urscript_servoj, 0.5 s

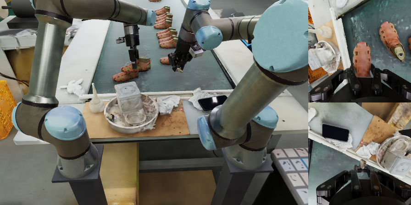R joints 101 -113 132 -127 -85 -15, 343 -94 203, 27 15 -95, -46 89 1, 36. L joints 63 -56 78 -91 -106 75, 558 106 94, -43 -8 -90, 89 -16 -42, 59. Camera -535 59 690, 79 -4 -62, -5 -100 0
servoj([1.7650, -1.9663, 2.3018, -2.2177, -1.4910, -0.2556]) # right
rq_move(149) # right
servoj([1.1072, -0.9855, 1.3675, -1.5799, -1.8487, 1.3122]) # left
rq_move(84) # left

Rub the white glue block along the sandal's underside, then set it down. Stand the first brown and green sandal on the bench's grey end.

servoj([1.7140, -1.9144, 2.5176, -3.0074, -1.3030, -0.2265]) # right
rq_move(254) # right
servoj([1.2135, -0.6698, 0.8925, -0.6921, -2.2636, 1.4128]) # left
rq_move(201) # left
